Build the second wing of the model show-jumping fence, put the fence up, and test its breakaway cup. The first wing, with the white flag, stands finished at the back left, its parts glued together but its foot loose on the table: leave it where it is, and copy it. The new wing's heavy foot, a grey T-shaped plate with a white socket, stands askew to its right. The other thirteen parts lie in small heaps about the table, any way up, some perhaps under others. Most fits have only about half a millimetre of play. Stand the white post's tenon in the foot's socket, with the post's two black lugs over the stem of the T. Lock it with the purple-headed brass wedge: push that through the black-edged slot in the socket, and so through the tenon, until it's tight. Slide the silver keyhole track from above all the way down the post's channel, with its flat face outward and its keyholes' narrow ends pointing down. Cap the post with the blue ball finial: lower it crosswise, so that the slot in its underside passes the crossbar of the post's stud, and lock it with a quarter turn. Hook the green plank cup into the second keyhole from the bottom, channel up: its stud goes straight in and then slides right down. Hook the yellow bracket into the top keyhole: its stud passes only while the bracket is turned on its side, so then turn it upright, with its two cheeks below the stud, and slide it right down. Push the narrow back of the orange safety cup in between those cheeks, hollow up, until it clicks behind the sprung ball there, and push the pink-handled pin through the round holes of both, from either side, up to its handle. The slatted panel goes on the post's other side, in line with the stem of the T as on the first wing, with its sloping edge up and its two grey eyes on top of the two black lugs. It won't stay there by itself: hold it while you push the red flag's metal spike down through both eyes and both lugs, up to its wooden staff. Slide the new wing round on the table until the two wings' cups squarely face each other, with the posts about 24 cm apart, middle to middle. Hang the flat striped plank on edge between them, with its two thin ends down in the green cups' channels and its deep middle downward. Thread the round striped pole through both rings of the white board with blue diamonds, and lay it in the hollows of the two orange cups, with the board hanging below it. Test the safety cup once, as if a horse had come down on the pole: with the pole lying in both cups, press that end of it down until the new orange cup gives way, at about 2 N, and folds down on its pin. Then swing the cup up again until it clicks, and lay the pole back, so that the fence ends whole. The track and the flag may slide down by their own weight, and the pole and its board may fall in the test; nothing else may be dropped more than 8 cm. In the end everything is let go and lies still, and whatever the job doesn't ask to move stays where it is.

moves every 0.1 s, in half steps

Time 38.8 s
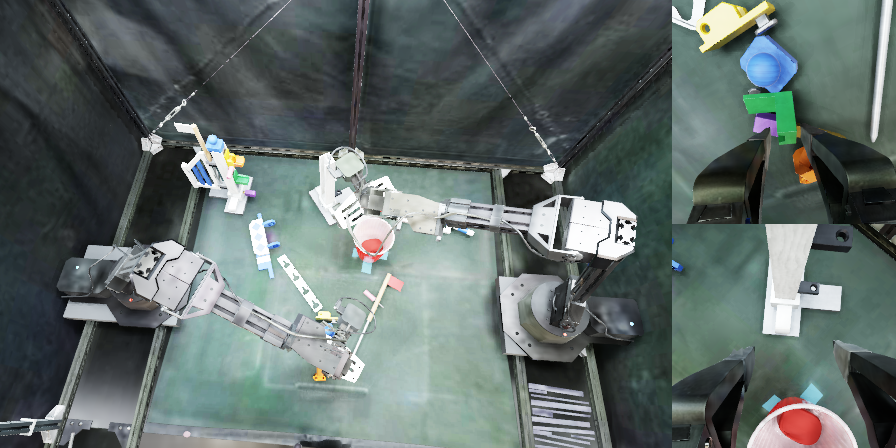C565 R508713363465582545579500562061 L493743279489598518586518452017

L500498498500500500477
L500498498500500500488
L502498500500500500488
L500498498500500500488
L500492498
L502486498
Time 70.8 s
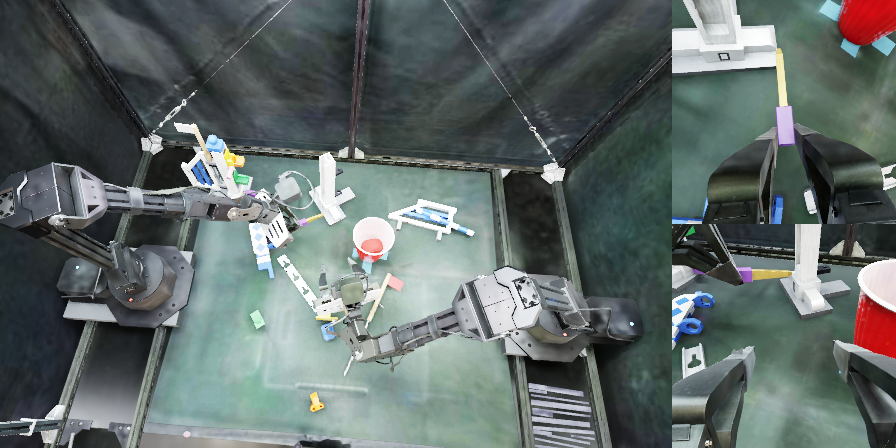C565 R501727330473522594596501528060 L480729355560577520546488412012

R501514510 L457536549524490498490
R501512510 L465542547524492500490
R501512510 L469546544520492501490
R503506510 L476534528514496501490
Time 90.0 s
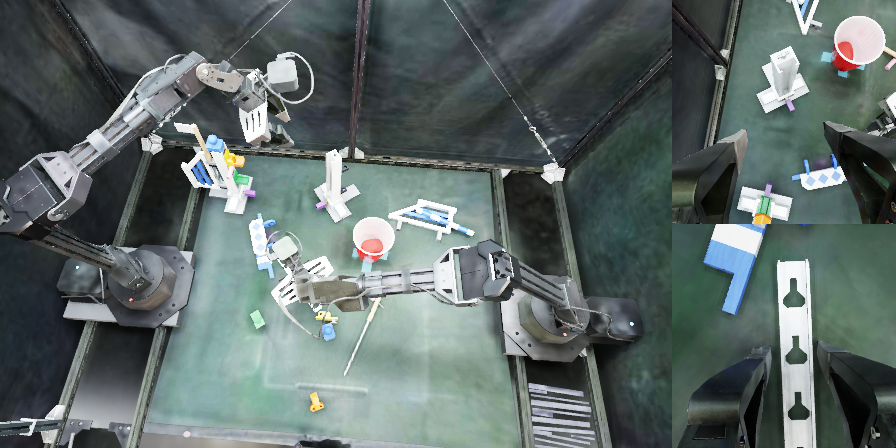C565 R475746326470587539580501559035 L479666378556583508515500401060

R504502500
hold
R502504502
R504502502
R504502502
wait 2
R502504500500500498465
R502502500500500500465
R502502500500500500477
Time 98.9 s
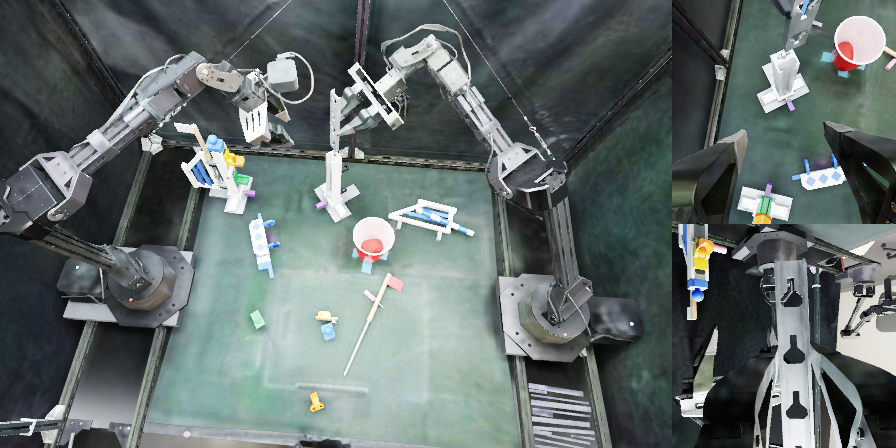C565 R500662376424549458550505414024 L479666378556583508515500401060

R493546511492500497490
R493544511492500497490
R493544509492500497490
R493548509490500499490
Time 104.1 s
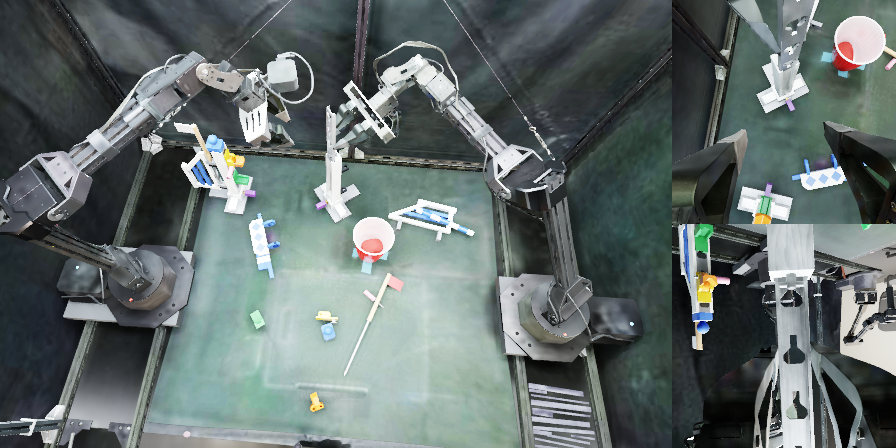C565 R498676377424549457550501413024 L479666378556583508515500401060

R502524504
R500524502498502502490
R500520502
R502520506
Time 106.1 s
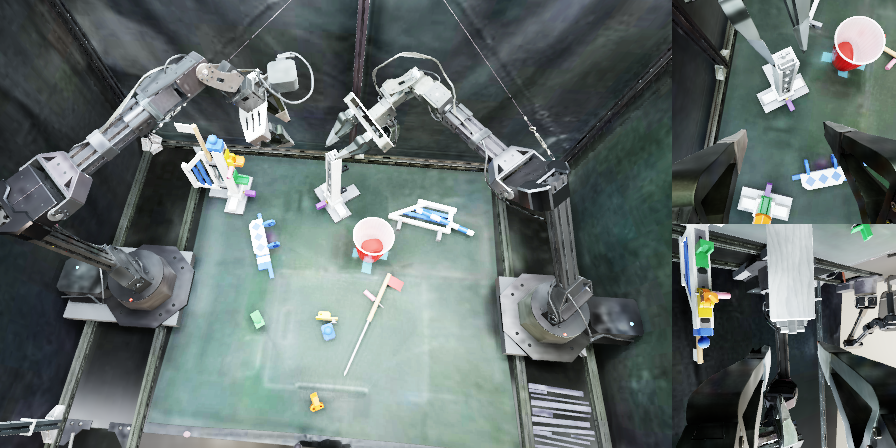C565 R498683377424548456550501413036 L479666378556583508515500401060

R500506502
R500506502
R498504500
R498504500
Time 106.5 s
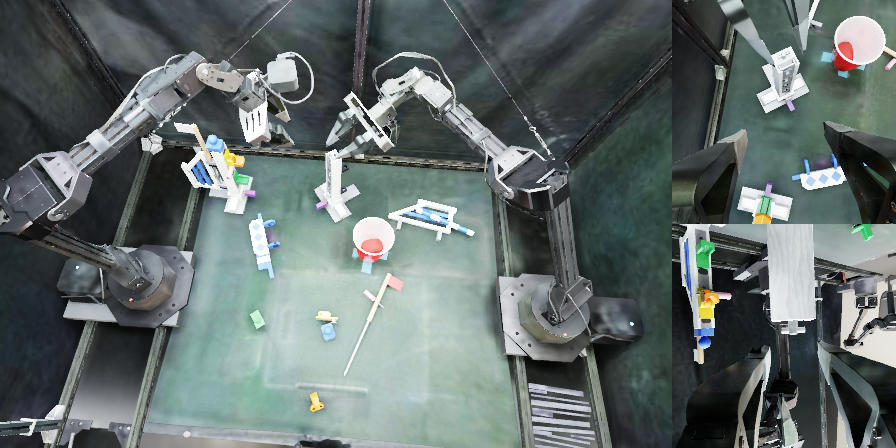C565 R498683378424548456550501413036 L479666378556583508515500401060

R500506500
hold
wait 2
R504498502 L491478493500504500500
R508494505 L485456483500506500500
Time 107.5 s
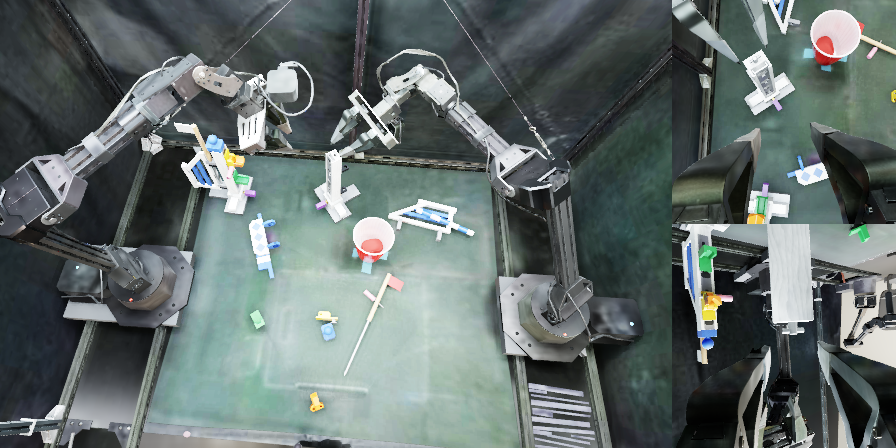C565 R501683380424548456550499413036 L480665370556583501501501400038

R517480509 L526548420500530502500
R517478509 L525550422500528502500
R512480505 L518536445500520502500
R524476496504500500500 L516536443500520502500
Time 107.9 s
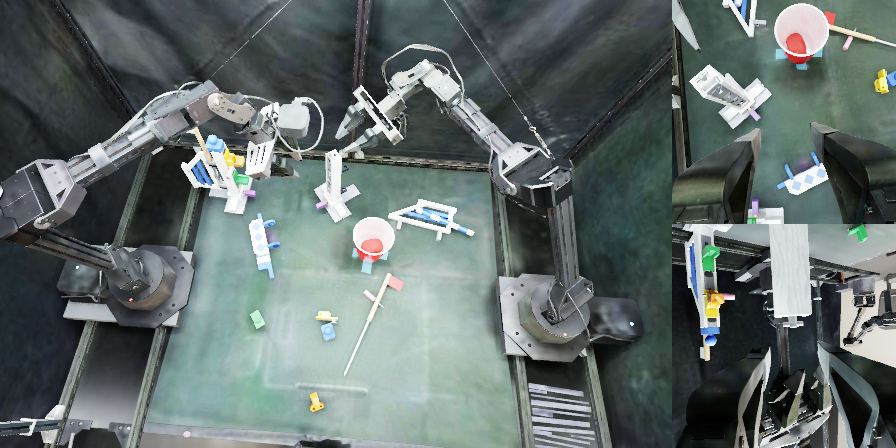C565 R504682381424548456550499413036 L484672359554584494487501401038

R535468487508498499500 L516542437500524502500
R549458482510496497500 L519550424500528502500
R539462485510498499500 L514536441498520500500
R529486480516494495525 L512538443498520502500
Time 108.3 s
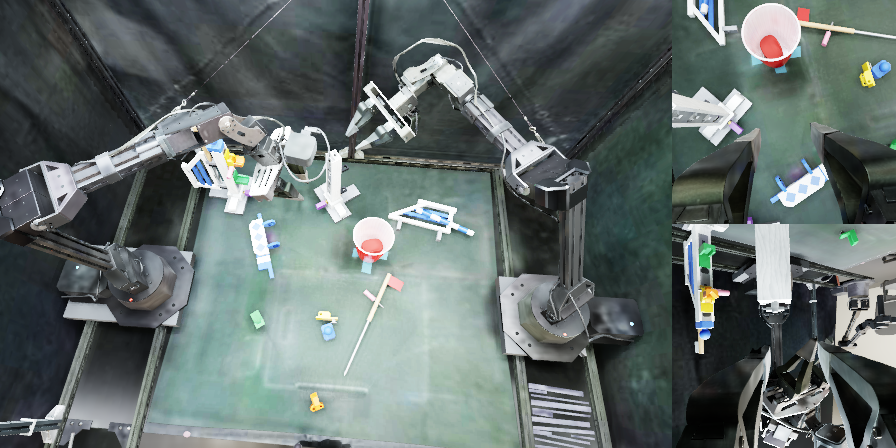C565 R510678380425551457551502414041 L486679350553584487474502403038

R522506472522492492525 L512544439500524502500
R520514465525488488515 L515552425500528502500
R512504469520490493500 L512542441498520502500
R507508463518488493500 L512544443498520502500
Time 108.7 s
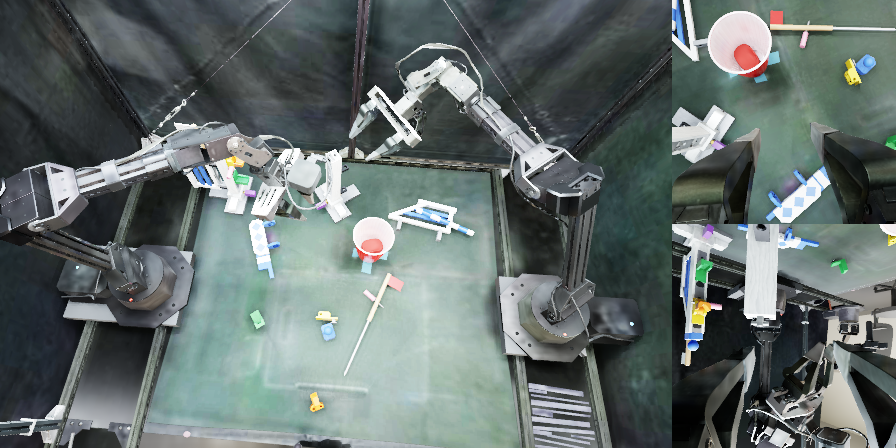C565 R513681377430559460555509417060 L488685340551584481462503408038

R511514463522486492500 L512554437498524504500
R513520461525484490500 L513560425500526506500
R508512467520488493500 L508546441500520504500
R510512467517488491500 L506546443498520504500
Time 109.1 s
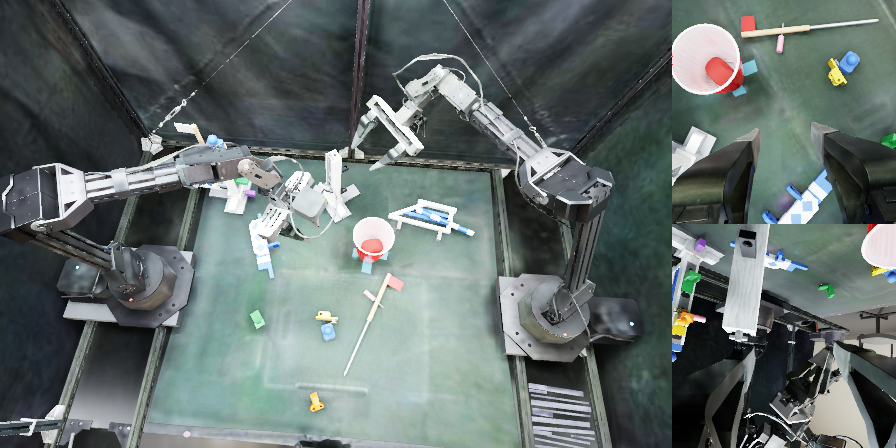C565 R515685373436567463561515422060 L490692331547585476450503413038

R514518467521486490500 L506554437498524504500
R518522465523482490500 L507562427500528506500
R510512469518486493500 L504548442498522506500
R512512471518486493500 L504548442498522506500
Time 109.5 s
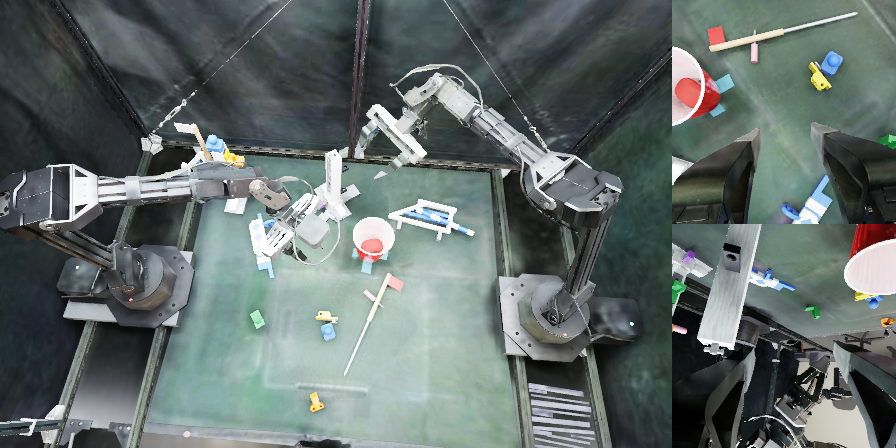C565 R518689370442574466567520428060 L492699322543585470439503421038

R516516471521484490500 L504554440500524504500
R518518467523480490500 L503562426500530506500
R512512473518484493500 L500546440498522506500
R512512475518484493500 L500548442498520506500
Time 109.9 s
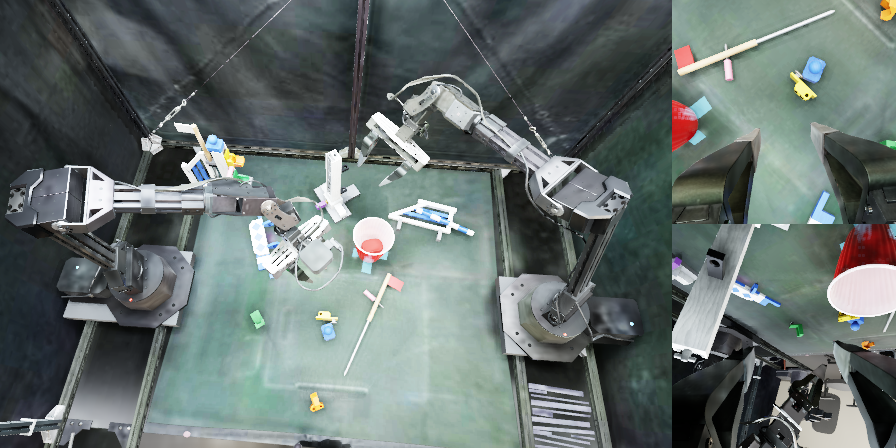C565 R520692367448580470574524436060 L493706312537586465429502430038

R518514477520482493500 L502554440498524504500
R520518473524480492500 L501564428500530504500
R512510477518484495500 L496546444498522504500
R511508479518484495500 L496552448498516506500
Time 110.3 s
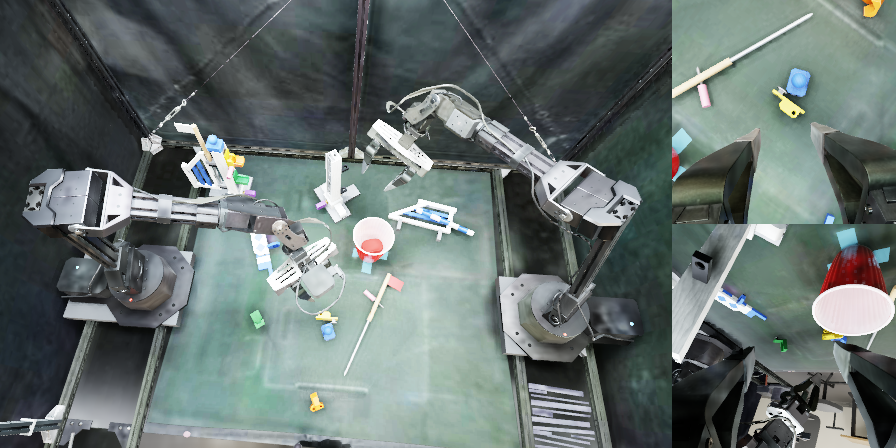C565 R523695365453584474579527446060 L494714303532586461420502440038

R515510481522482494500 L498562450498516504500
R517512479524480494500 L498576442500518504500
R513508481518484495500 L495556454500514504500
R513508481522480496500 L497558464498506504500
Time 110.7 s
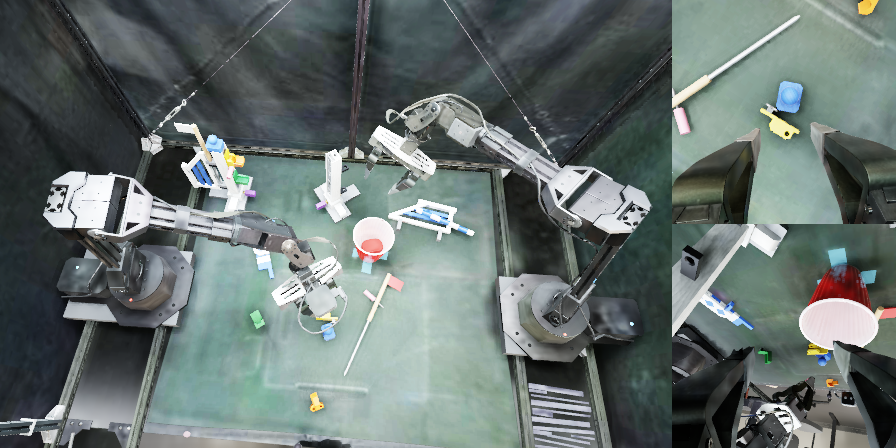C565 R525697364457588480584531456060 L495724297528587459415502447038

R519512483530474494500 L498568472
R519510485536470495500 L494554478
R517508487536468497500 L491530485
R515506489536468497500 L489512489
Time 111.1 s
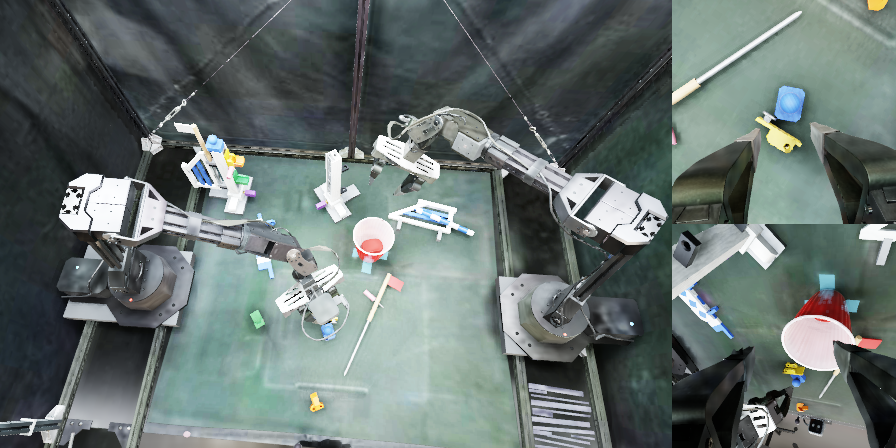C565 R528698363461592490590536477060 L496730295528586458416501446038

R513502491538468497500 L489510491
R510498493538468499500 L489508491
R506494496538466501500 L487510489
R502492500538468501500 L491506493
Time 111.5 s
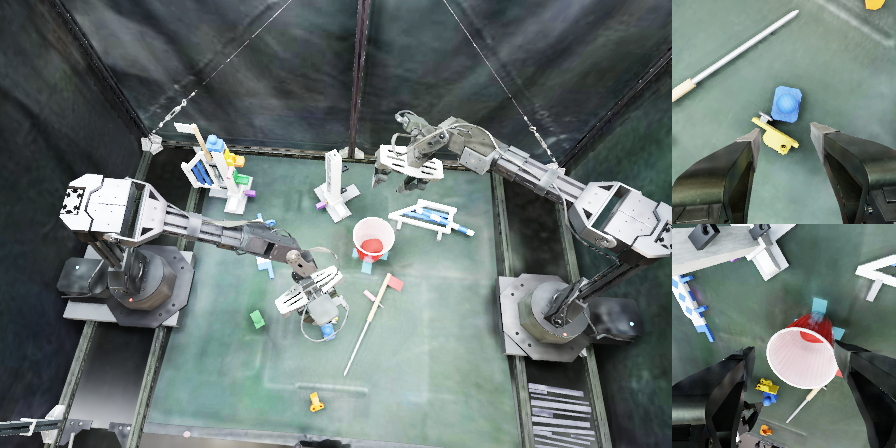C565 R530698363461592503592539502060 L495731294527587458415501447038

R500492498536468501500 L496502494
R496486498536468503500 L496504496
R494482500538470505500
R490478501538470505500
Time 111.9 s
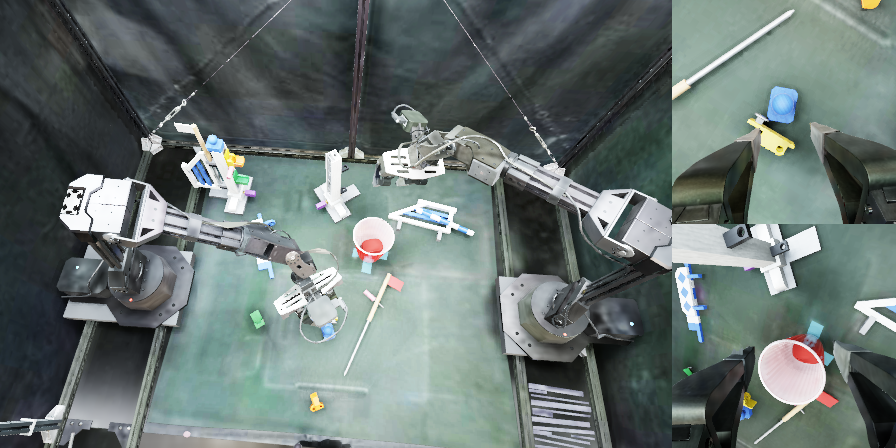C565 R529695365456589516588539526060 L495731294526587458415500447038

R488474501539470507500
R488472499539470507500
R486472501541472507500
R484468499540472505500
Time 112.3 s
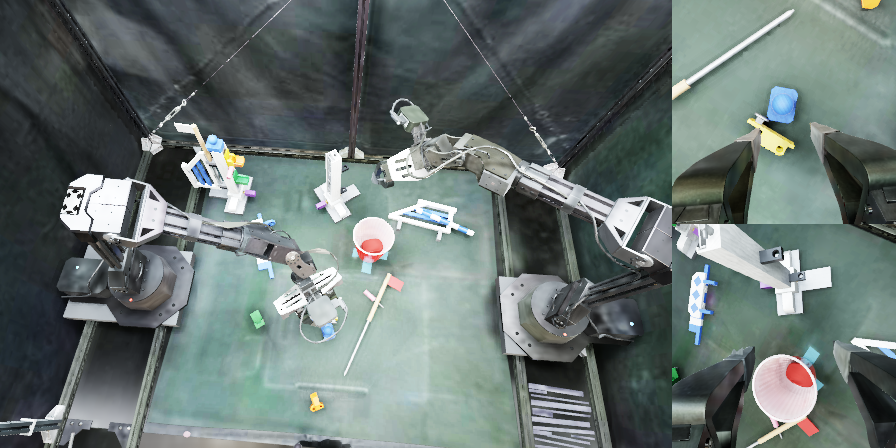C565 R527689367449581528581535548060 L495731294526587458415500447038

R484468497540472505500
R486466495540472505500
R488464495540474505500
R487460493540474505500
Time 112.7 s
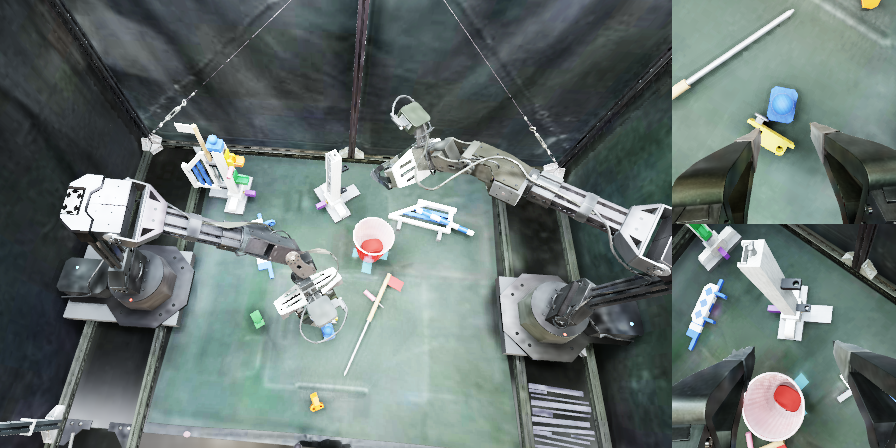C565 R525682368441571538571524566060 L495731294526587458415500447038

R485464489538474503500
R489478491526482502500
R491484489524486500500
R491486489522486500500
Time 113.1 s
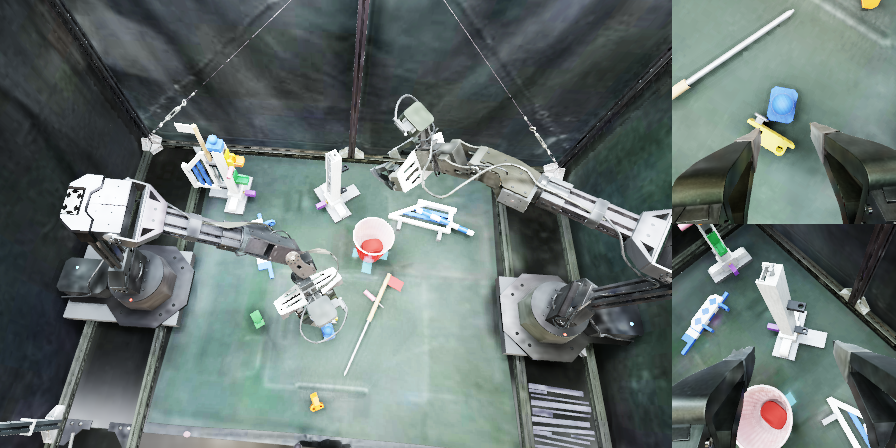C565 R524676368435563543564514576060 L495731294526587458415500447038

R491484487522486500500
R491488489520486501500
R493494488514490501500
R493496488512492499500
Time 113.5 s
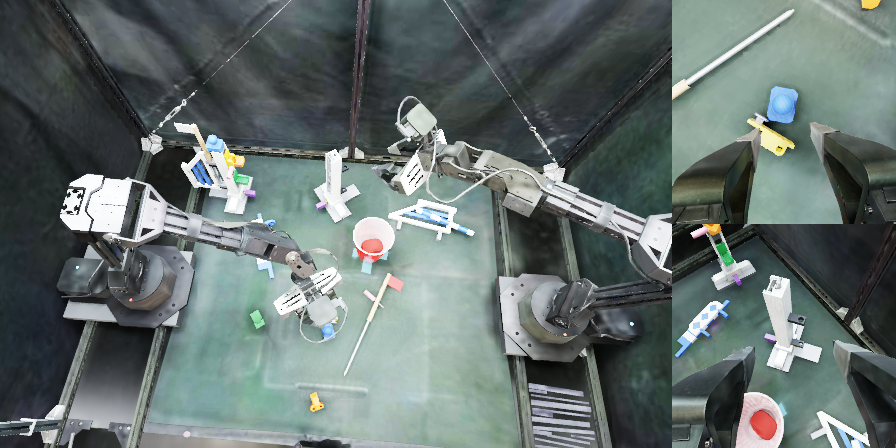C565 R524673367432558546560507580060 L495731294526587458415500447038

R493496484512492499500
R491490487516490501500
R493494486514490499500
R493502488508492497500
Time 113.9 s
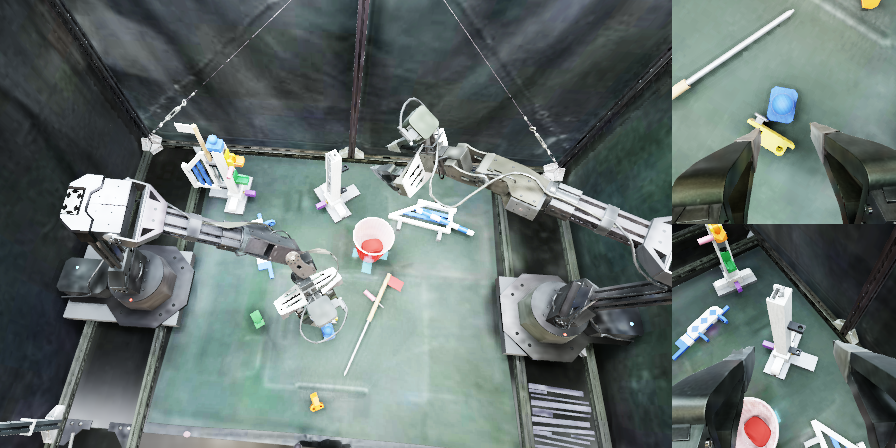C565 R523671367430554547557502582060 L495731294526587458415500447038

R493506488504494498500
R493506488
R495508490
R495508490
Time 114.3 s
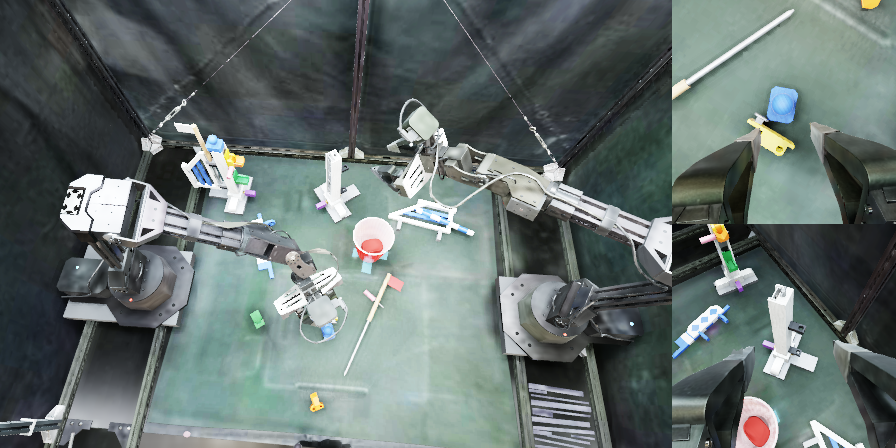C565 R523671366430554547556501583060 L495731294526587458415500447038

R495506492
R496504496
R498506498
R500504500
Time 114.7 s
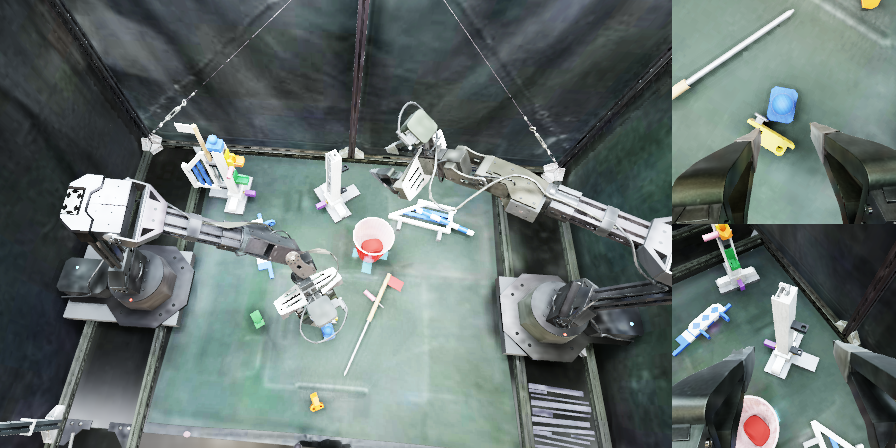C565 R523671366430554546555500584060 L495731294526587458415500447038

hold
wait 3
L503514492
L511526485
L516544477502500498500
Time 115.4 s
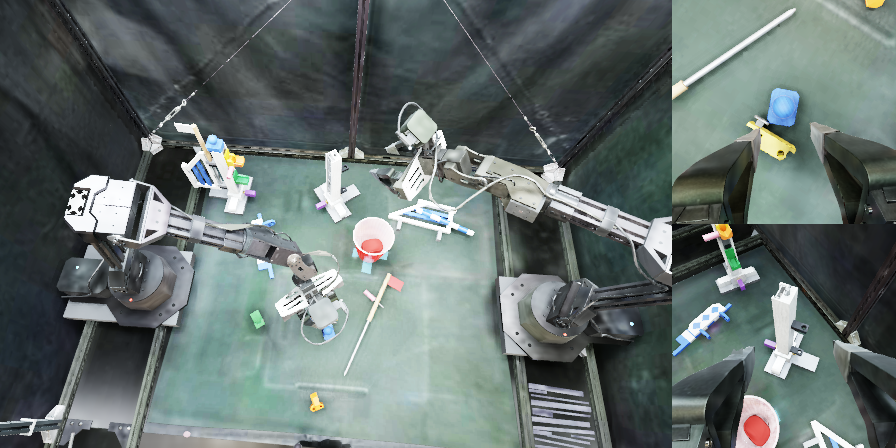C565 R523671365430554546555500584060 L496734293527587458415500447038

L520552471
L518542473
L513532481
L511516489
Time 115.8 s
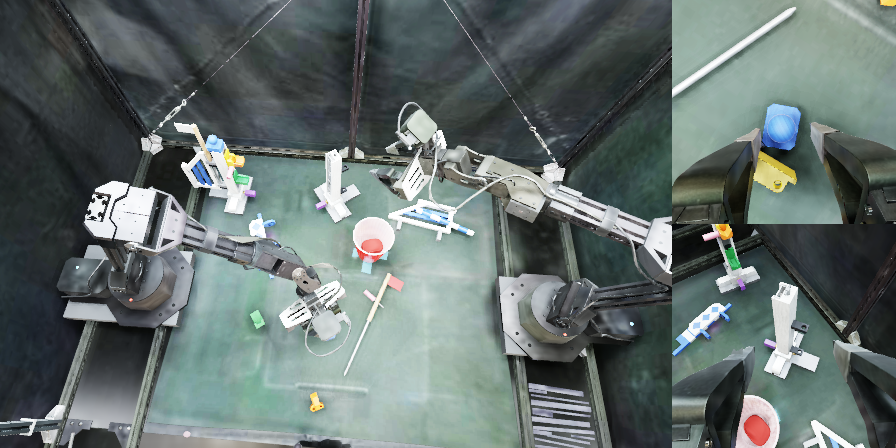C565 R523671365430554546555500584060 L497742289526587459415501447038

L510508493
L510500495
L508502495
L508500495
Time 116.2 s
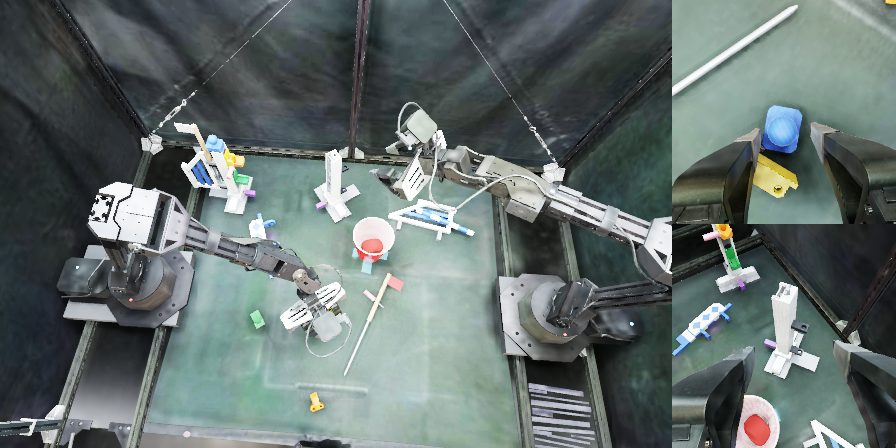C565 R523671365430554546555500584060 L497743289527587459415501447038

L506498496
L506498496
L506498498
L506496498
L504498498500502498493
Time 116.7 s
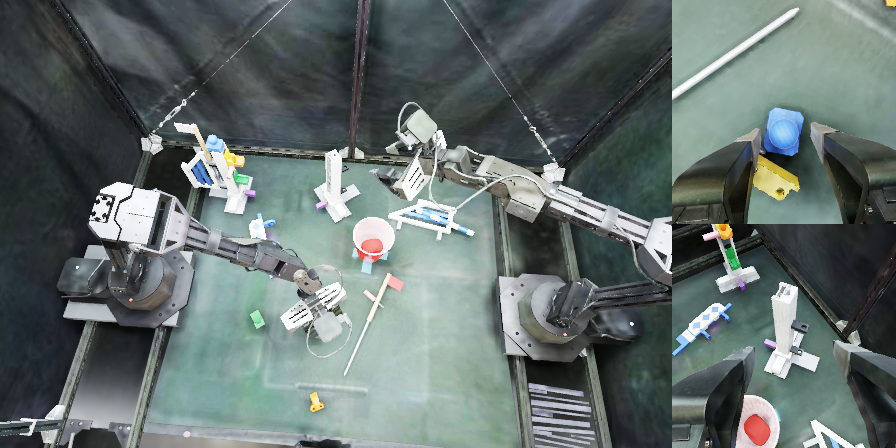C565 R523671365430554546555500584060 L498743288527587458415501447037

L502500500500500500493
hold
hold
hold
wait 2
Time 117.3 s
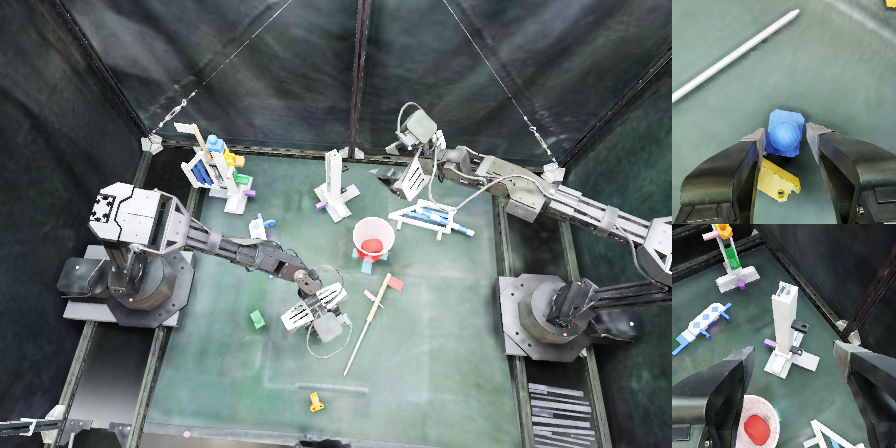C565 R522671365430554546555500584060 L498743288527587458415501447032

hold
hold
hold
hold
L502498500500500498468
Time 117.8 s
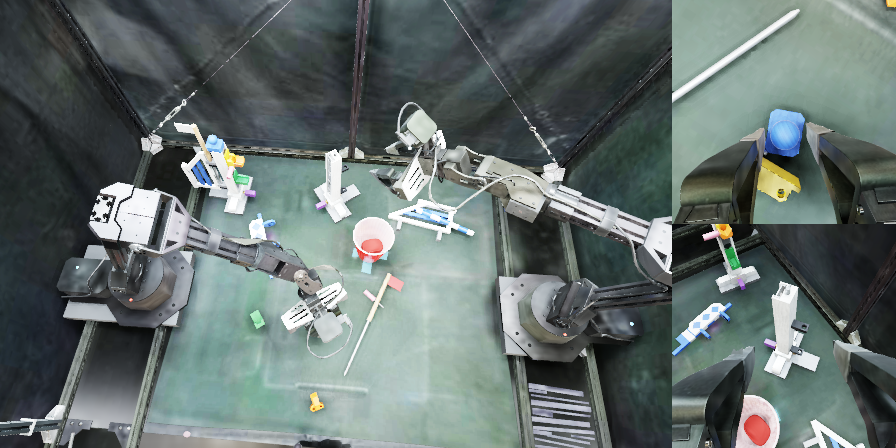C565 R522671365430554546555500584060 L498743288527587458415501447026

L500500498500500500468
L500500500500500500480
L500500500500500500480
L500502500500502500480
L500492502
L500488502
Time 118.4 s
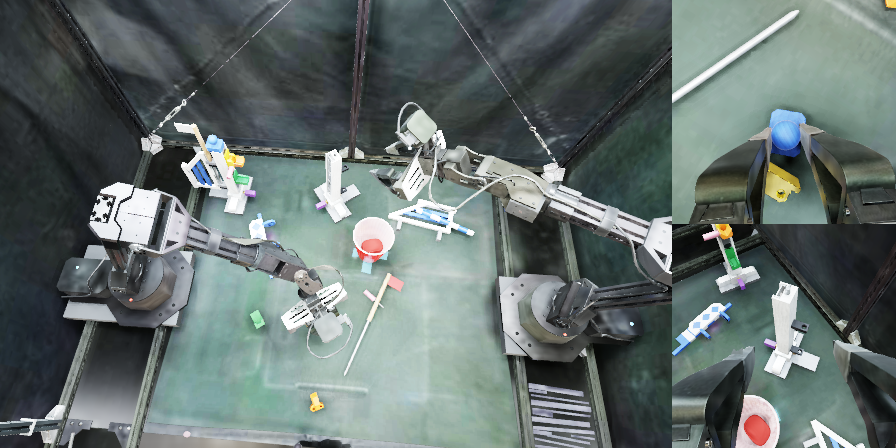C565 R522671365430554546555500584060 L498743288527587458415501448021

L500472504500498500490
L500456506
L503442508
L503438508
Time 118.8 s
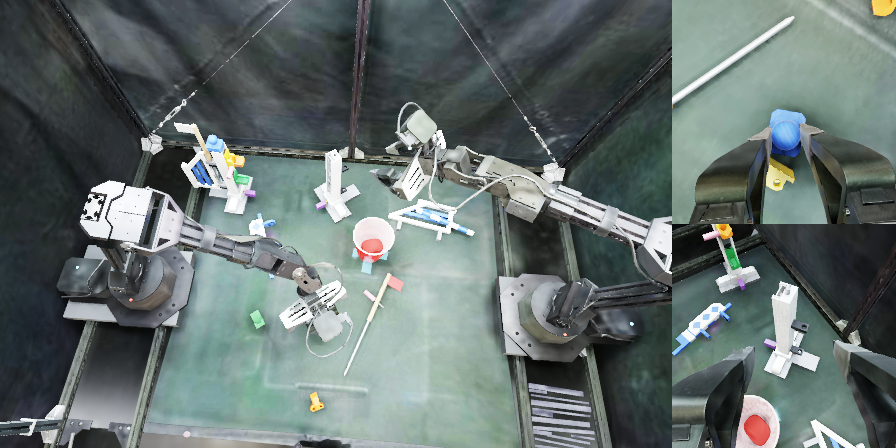C565 R522671365430554546555500584060 L497738288525587458415499447021

L503454508
L504470506
L507482508
L507484508
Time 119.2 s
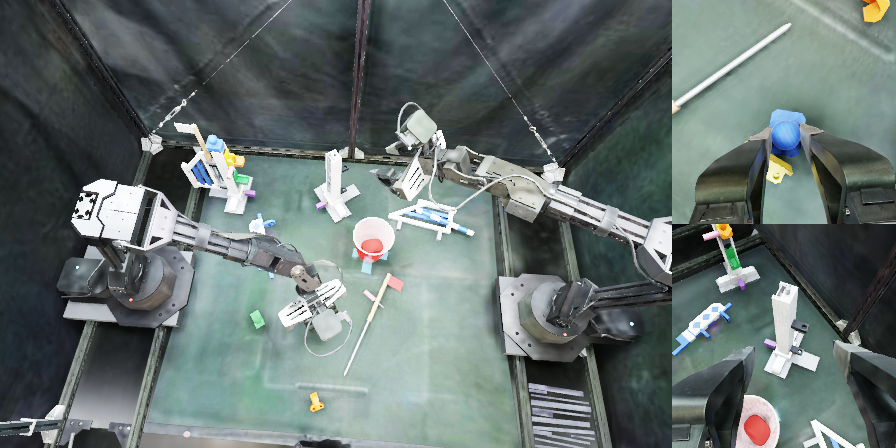C565 R522671365430554546555500584060 L497735288525587458415500448021

L507484508
L507486508
L505488508
L502492506
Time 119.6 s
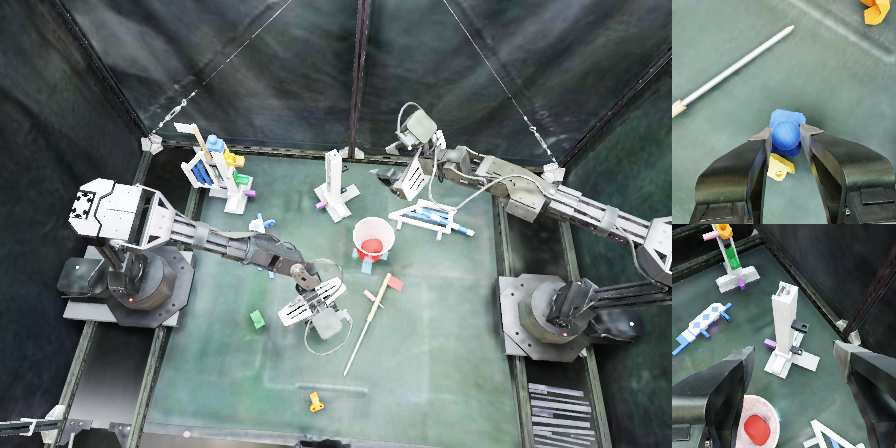C565 R522671365430554546555500584060 L497733289527587458415501447021

L502496502
hold
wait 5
L502474502
L502446502498500500490
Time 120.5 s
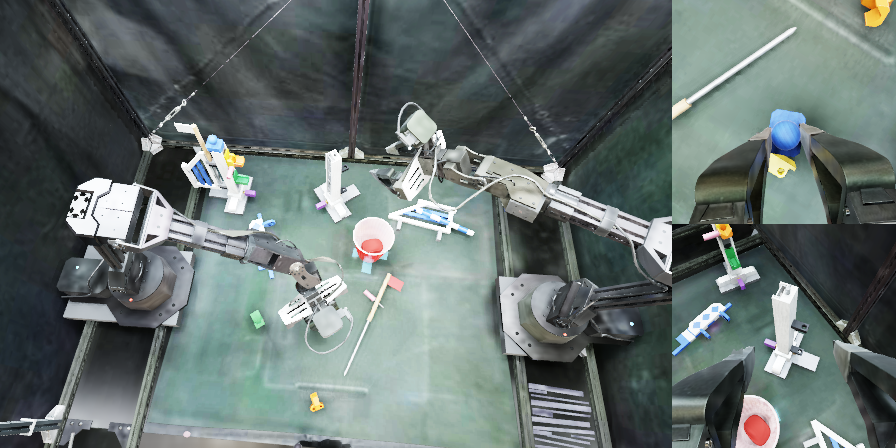C565 R522671365430554546555500584060 L498731289527587458415501447021

L508420529
L510412555500498498490
L512418589500494498490
L509430602502492500490
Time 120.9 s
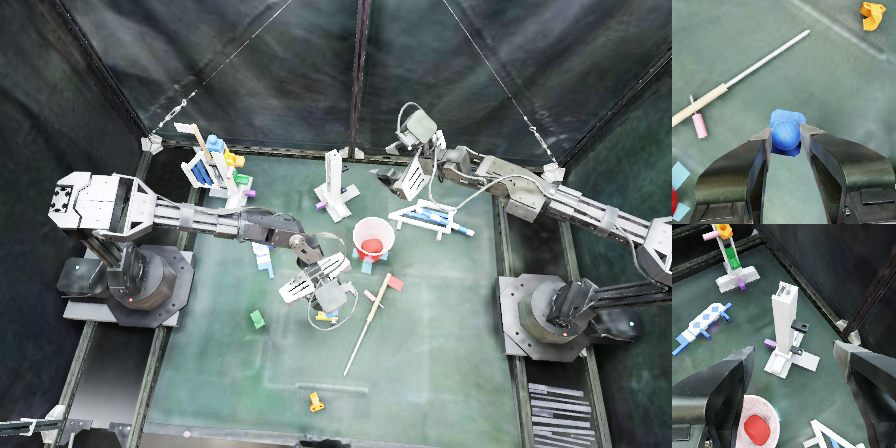C565 R522671365430554546555500584060 L500716300528586458417501445021

L507442594502494500490
L504452584502496500490
L503458570500496500490
L504450580500496498490
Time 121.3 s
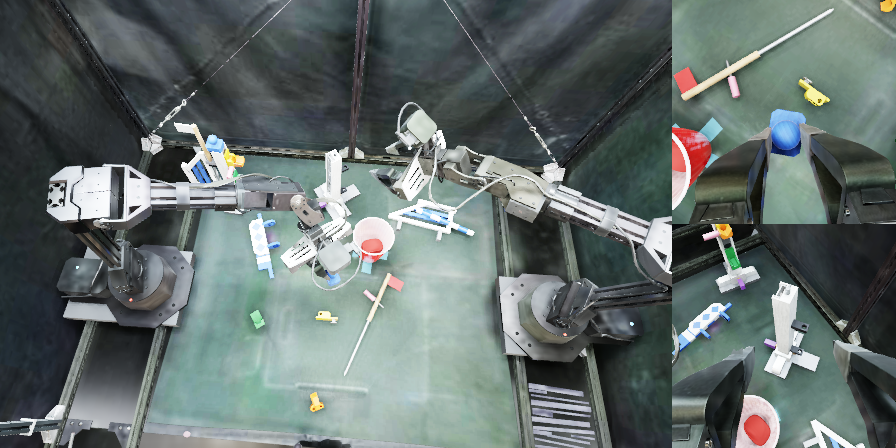C565 R522671365430554546555500584060 L501707315530587460419500441021

L507444594500496498490
L506436606502494498490
L506440608
L510444606500494502490
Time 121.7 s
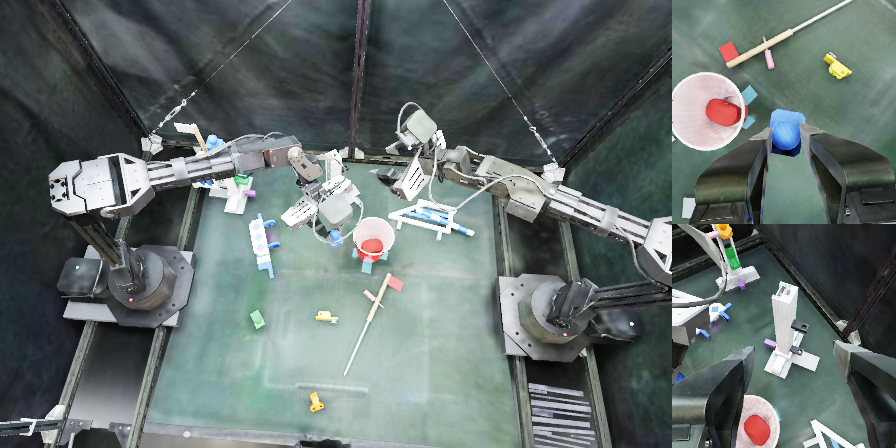C565 R522671365430554546555500584060 L502695333534586462422503437021

L511448603498494502490
L515444601
L515442599498494502490
L517446593498494502490
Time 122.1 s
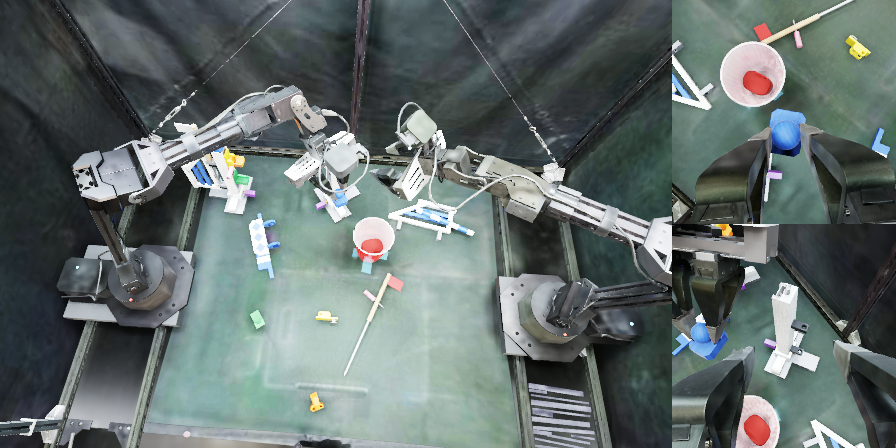C565 R522671365430554546555500584060 L504683352535586463425503434021

L516448587496494500490
L512458579
L507462574498496502490
L499470572
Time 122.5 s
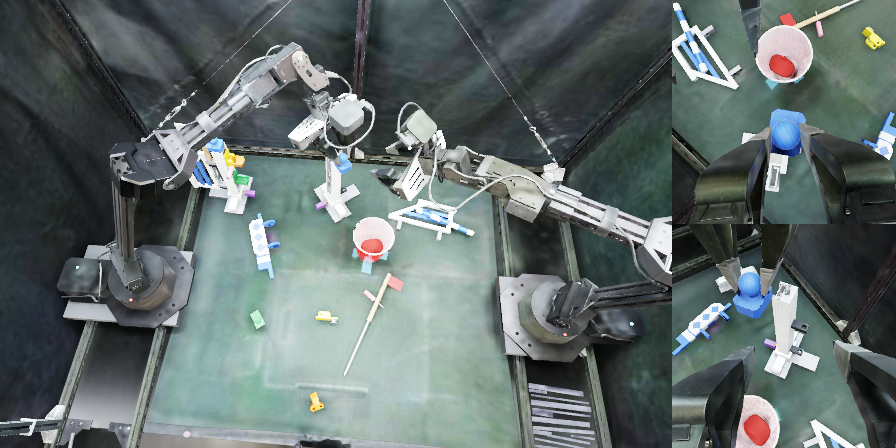C565 R522671365430554546555500584060 L506673366537586464427503431021

L493478567500498502490
L493490547
L493512537498498500490
L496528526498500502490
